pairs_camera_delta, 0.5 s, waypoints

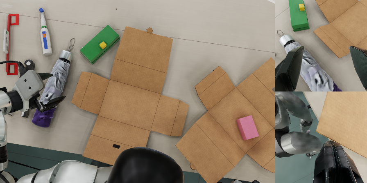R 212 244 824, -57 -27 78, 59 -79 16, 0. L -212 -12 819, 68 -30 66, 54 82 -18, 65. Camera 922, 0 -22 -98

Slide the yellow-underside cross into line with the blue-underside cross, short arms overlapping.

R: position x=-41 y=-27 z=+7 rotation rx=-0.6 ry=-5.4 rz=-22.7 | L: rotation rx=+0.1 ry=+0.0 rz=+0.0 grip=+1
